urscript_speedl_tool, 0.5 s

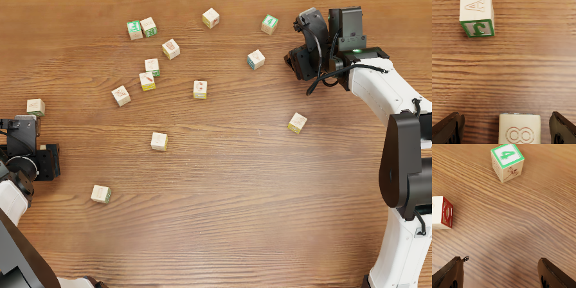R 194 830 511, -32 76 56, 87 0 50, 55. L -367 853 291, -5 75 66, 100 4 3, 59. Camera 892, 1 94 33, 100 -1 0

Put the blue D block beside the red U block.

speedl(in_tool([0.034, -0.074, 0.001, 0.04, -0.27, -0.07]), a=5) # right
rq_move(115) # right
speedl(in_tool([-0.023, 0.003, 0.011, -0.02, 0.47, -0.03]), a=5) # left
rq_move(100) # left
